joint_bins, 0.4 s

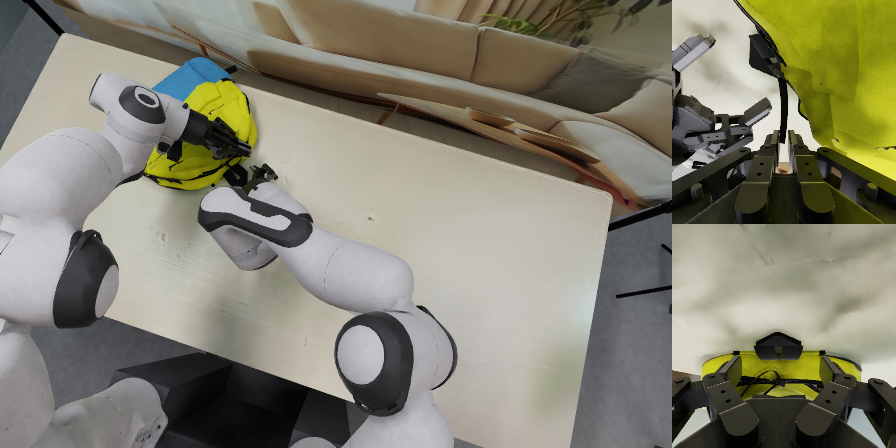R joints -23 66 60 -117 31 199 40, 592 155 38, 37 66 -65, -87 50 1, 78. L joints -10 42 22 -99 -73 111 -118, 661 163 79, 11 -74 -66, 83 44 -35, 9. Camera 324 -178 1003, 23 7 -97, 28 -96 0

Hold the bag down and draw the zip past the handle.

132 129 126 132 128 127 128 234 128 128 128 128 128 128 128 0
